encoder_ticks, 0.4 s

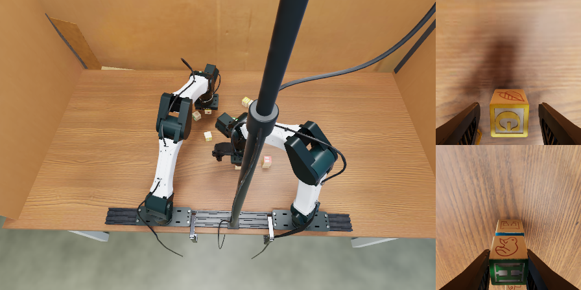R joints 46 103 69 -58 0 -45, 219 -27 59, -2 -2 -100, 100 2 -2, 29. L joints -16 139 115 -54 -4 -15, 500 112 26, 22 0 -98, -2 -100 0, 55. Camera -196 30 930, 49 3 -87, 3 -100 -1
2570,3219,2836,1391,2050,1530,29,1861,3624,3353,1433,2007,1881,55

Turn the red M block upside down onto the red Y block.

2573,3226,2832,1398,2054,1533,60,1861,3624,3352,1434,2005,1882,12
